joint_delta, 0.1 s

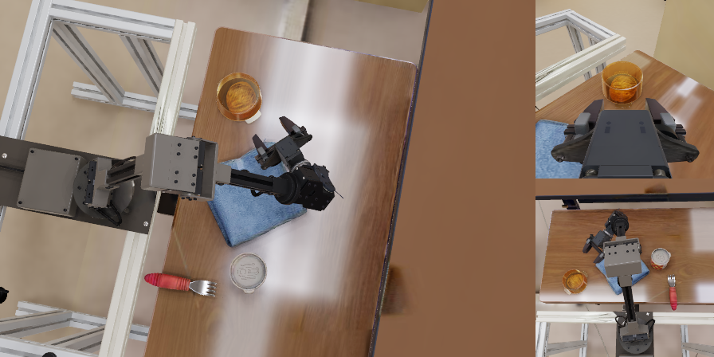R joints 6 32 11 46 95 -145, 260 141 83, -59 65 -47, 73 68 1, 47. Camera 291 -103 1170, -2 15 -99, 99 16 0

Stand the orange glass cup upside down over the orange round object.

done
